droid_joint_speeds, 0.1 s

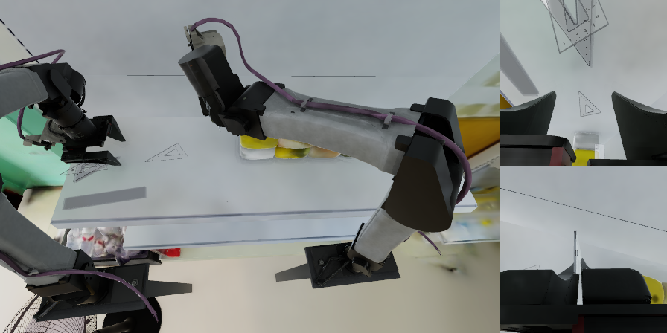R joints 50 104 83 -10 34 15, 392 18 196, 88 18 -43, 23 -97 5, 2. L joints 4 108 78 -62 0 -88, 337 298 54, -2 -1 -100, 100 3 -2, 79. Camera -32 -10 618, 46 -9 -88, -10 -99 5

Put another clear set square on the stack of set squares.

[0.01, 0.00, -0.02, 0.02, 0.03, -0.02, 1.00, -0.43, 0.05, 0.06, 0.00, -0.01, -0.41, 0.08]
